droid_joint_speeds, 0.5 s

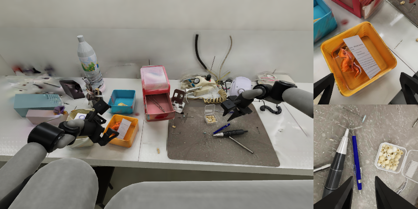R joints -34 44 -34 -66 -21 -30 -70, 526 -271 83, -4 34 -94, 91 41 11, 29. L joints 33 62 28 -138 31 39 -39, 439 251 129, 50 -50 -71, -71 -71 0, 89. Torso joints 696. Base. Camera 65 60 647, 70 0 -72, -1 -100 -1

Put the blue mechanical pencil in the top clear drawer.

[0.00, -0.14, 0.16, 0.26, -0.20, -0.29, -0.04, 0.67, 0.00, 0.00, 0.00, 0.00, 0.00, 0.00, 0.00, 0.01, 0.000, 0.000, 0.000, 0.000]
